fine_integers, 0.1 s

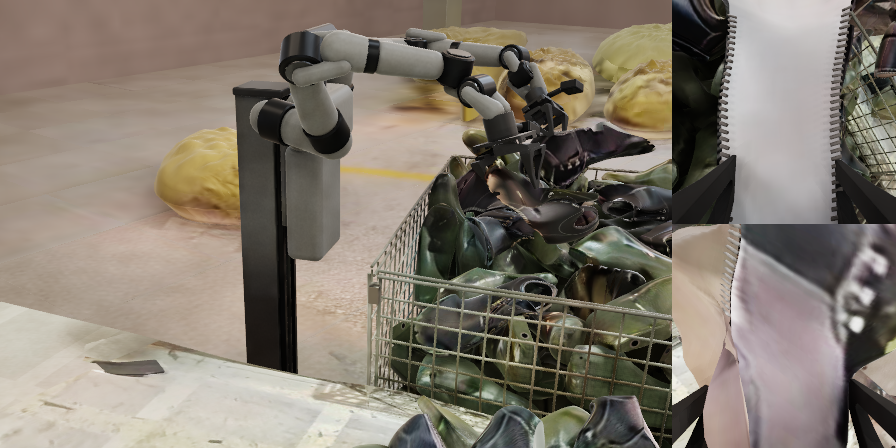R 541 -324 452, 33 -15 -93, 87 -34 36, 79. L 585 176 433, 46 -64 -62, -48 -76 44, 58. Base. Camera 661 -1737 881, -30 89 -34, 95 31 0
54136,-32398,45229,23261,15872,2771,7902,58481,17551,43277,23418,-4259,8371,5787,0,0,0

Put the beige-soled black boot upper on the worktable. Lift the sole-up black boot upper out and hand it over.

52408,-37510,46181,23457,15202,2993,3931,57351,16051,43561,22941,-4585,8048,1738,0,0,0
